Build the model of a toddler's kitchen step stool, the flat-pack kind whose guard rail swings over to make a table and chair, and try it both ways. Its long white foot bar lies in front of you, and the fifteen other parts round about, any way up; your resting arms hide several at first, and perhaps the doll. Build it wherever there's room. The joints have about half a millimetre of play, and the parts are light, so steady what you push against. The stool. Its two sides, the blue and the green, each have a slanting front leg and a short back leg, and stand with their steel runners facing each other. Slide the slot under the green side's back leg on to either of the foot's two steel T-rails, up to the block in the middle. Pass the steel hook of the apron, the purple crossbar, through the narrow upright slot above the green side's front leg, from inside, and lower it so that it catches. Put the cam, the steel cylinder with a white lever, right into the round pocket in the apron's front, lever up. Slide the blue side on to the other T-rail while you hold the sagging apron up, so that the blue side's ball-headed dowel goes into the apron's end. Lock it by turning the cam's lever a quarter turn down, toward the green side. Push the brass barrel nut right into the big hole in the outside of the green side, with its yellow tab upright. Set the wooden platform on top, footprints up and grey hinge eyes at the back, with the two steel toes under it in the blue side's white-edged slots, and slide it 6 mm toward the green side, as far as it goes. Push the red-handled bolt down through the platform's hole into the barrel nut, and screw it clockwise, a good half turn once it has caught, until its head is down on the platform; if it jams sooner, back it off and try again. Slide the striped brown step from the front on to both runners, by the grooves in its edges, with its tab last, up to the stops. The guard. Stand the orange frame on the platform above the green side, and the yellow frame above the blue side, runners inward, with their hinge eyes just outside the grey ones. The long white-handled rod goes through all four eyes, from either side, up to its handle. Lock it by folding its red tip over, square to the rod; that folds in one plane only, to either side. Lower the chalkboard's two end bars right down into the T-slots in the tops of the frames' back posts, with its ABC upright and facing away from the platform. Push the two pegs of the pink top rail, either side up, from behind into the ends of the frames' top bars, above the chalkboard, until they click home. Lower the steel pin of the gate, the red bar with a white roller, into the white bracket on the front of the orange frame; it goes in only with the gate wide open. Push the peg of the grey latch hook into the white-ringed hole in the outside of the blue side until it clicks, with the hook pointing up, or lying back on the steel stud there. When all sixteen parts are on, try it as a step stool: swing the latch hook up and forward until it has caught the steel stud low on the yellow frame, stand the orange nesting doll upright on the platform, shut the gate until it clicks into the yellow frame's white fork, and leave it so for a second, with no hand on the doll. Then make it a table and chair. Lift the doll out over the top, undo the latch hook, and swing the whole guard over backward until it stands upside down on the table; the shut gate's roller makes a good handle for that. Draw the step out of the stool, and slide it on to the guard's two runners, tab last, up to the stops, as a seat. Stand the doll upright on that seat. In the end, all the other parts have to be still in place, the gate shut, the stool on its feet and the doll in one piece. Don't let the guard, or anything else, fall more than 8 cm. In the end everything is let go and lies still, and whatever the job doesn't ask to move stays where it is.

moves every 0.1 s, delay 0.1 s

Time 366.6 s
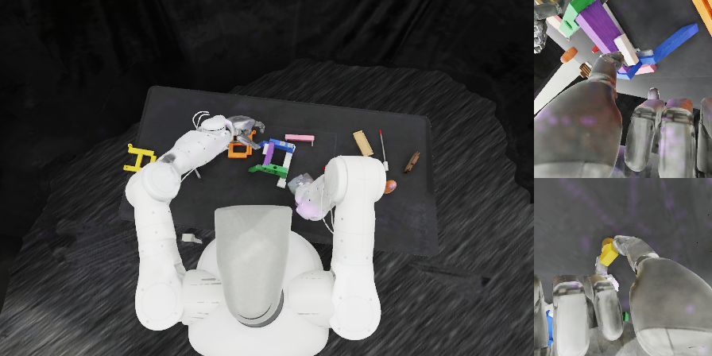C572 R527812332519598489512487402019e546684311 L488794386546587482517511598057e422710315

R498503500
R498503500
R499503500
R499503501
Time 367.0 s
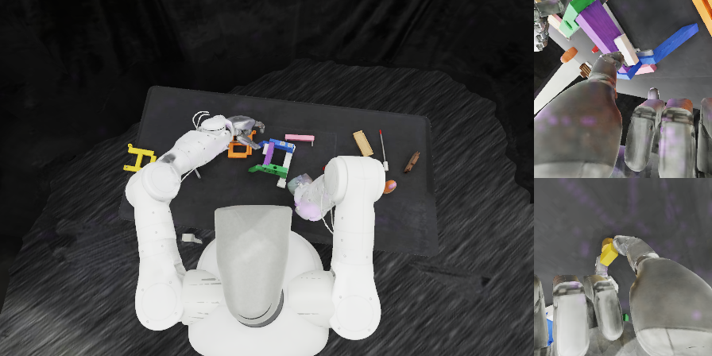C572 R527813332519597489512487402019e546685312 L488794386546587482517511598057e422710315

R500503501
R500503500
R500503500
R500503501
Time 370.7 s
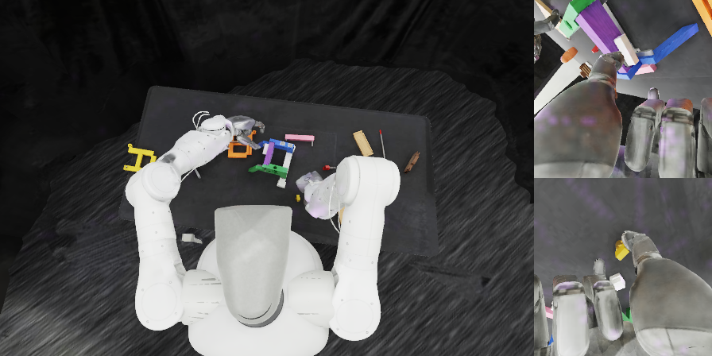C572 R535805332520597489513487402041e552677308 L488794386546587482517511598057e422710315

R513499500
R513499499
R514499499
R510500500
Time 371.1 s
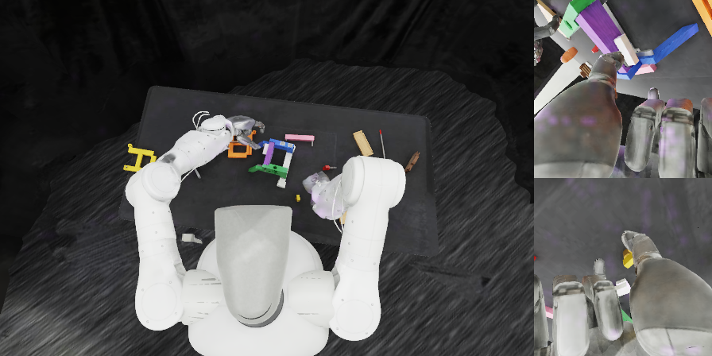C572 R541805332520597489513487402041e554676308 L488794386546587482517511598057e422710315

R509500500
R511500500
R511500500
R510500499
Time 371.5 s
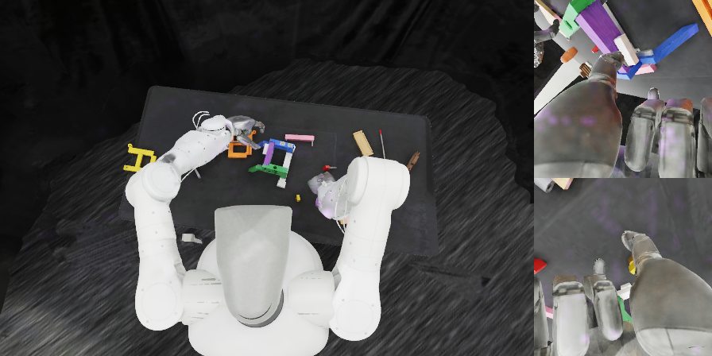C572 R545805331520597489513486402041e556676307 L488794386546587482517511598057e422710315

R509500500
R508500500
R507499500
R507499500
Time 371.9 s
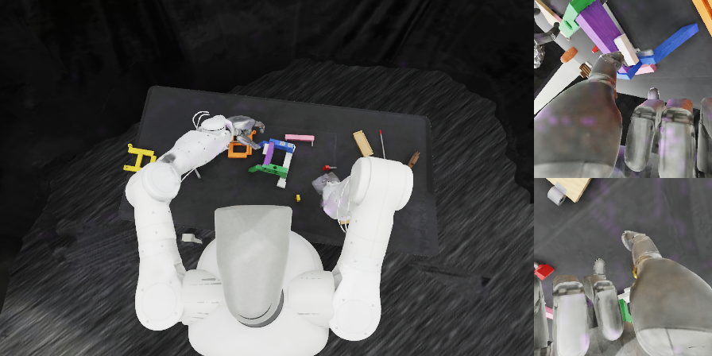C572 R549805331520597489513486402041e558676307 L488794386546587482517511598057e422710315

R506500500
R505500500e497500501
R505500500e496500501
R504500500
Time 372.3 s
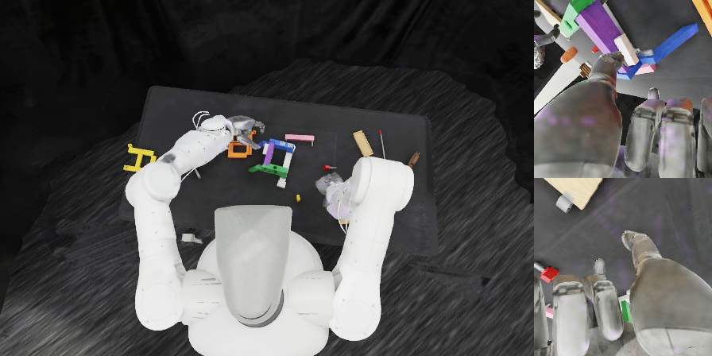C572 R552805331519597489513487402041e558676307 L488794386546587482517511598057e422710315

R503500500
R503500500
R504500500
R504500500
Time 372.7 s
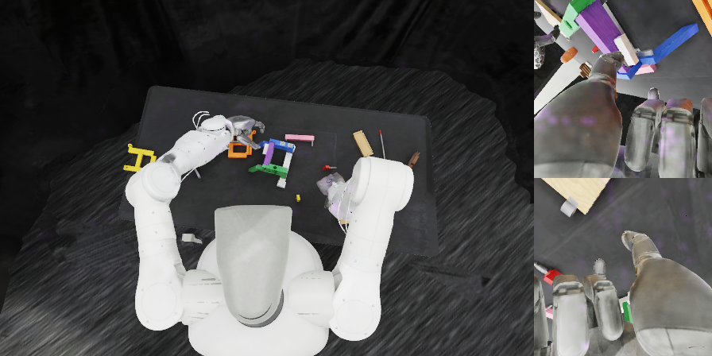C572 R553805331520597489513486402041e558676307 L488794386546587482517511598057e422710315

R503500500
R503500501
R503500501
R503500500
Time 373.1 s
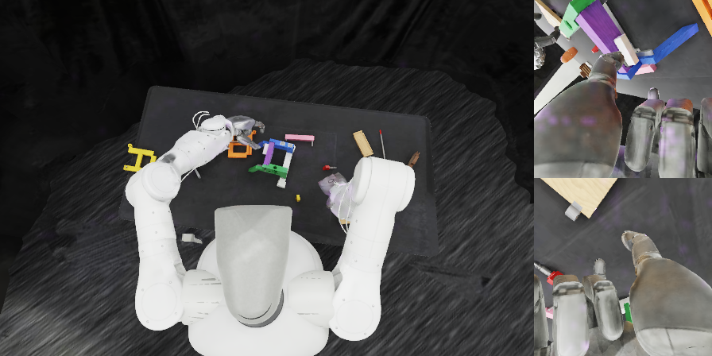C572 R555805331520597489513487402041e559676306 L488794386546587482517511598057e422710315

R504500500
R504500500
R503500500
hold
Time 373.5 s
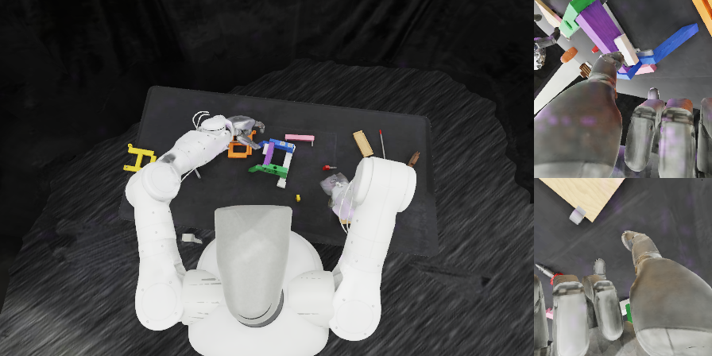C572 R556805330520597489513486402041e560676306 L488794386546587482517511598057e422710315

hold
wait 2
L502496497501503502500
L505493493502505503500
L507492491503506502500
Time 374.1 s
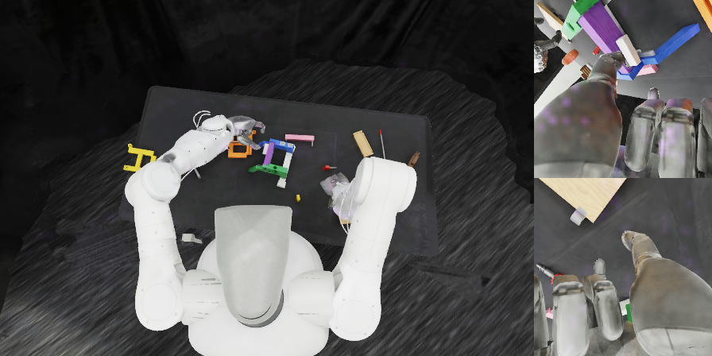C572 R556805330520597489513487402041e560676306 L489793385544588481520511597057e422709315

L507493491503506502500
L507493491503506502500
L507493491503506502500
L505495493502505502500
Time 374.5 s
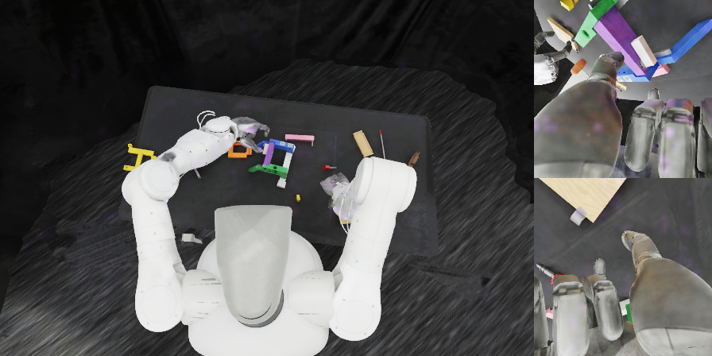C572 R556805330520597489513487402041e560676306 L492790381540590482528507596057e422704315

L506496493503505502500
L508496490503506502500
L508496490503507503500
L508496490504507503500
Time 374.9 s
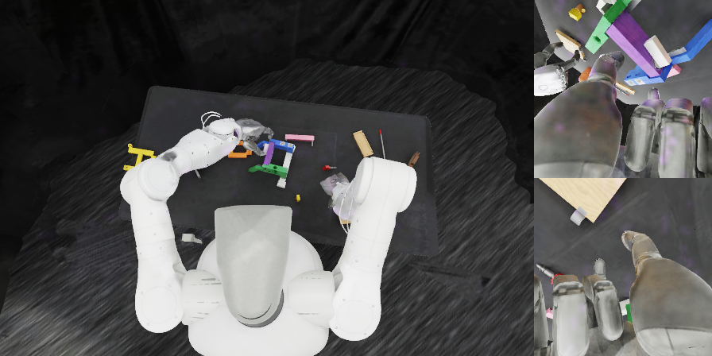C572 R556805330520597489513487402041e560676306 L494789377535592482536505593057e423701314

L507496492503506502500
L506497492503506502493
L508498489503507502493
L509498489503507502500
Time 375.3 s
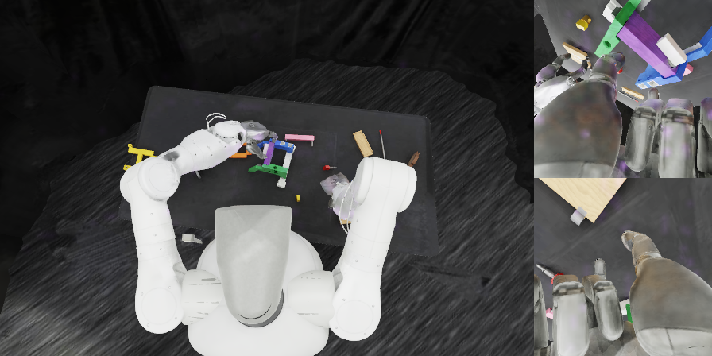C572 R556805330520597489513487402041e560676306 L497787373531594483544501590054e424698314

L508498489504507503500
L506498492503505502500
L506498493503505502495
L508499490503507503495
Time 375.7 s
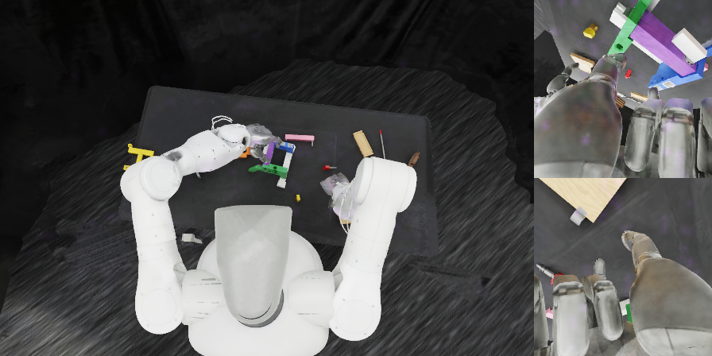C572 R556805330520597489513487402041e560676306 L500787369526595485552499585051e426695314

L509500489503507503500
L509500489504507502500
L506500493503505502500
L505500493502505502495
